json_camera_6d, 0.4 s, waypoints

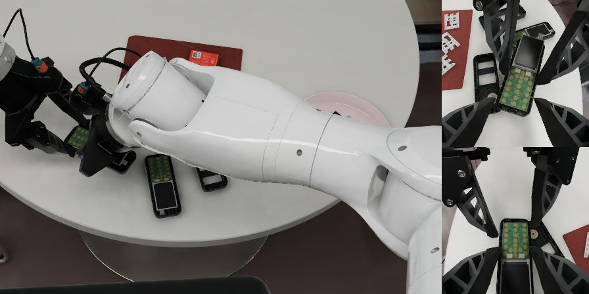R -187 -6 916, -51 17 85, 45 -78 43, 33. L -223 -16 935, 50 53 68, -16 83 -53, 47. Camera 853, 8 -53 -85
{"right": {"position": [-0.187, -0.006, 0.916], "rotation": [-0.734, -0.599, -0.319, 0.452, -0.783, 0.427], "gripper": 0.033}, "left": {"position": [-0.223, -0.016, 0.935], "rotation": [0.852, -0.151, -0.501, -0.164, 0.831, -0.531], "gripper": 0.047}}

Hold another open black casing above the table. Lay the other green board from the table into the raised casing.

{"right": {"position": [-0.187, -0.005, 0.919], "rotation": [-0.718, -0.633, -0.291, 0.456, -0.742, 0.491], "gripper": 0.026}, "left": {"position": [-0.223, -0.015, 0.935], "rotation": [0.852, -0.151, -0.501, -0.165, 0.831, -0.531], "gripper": 0.033}}
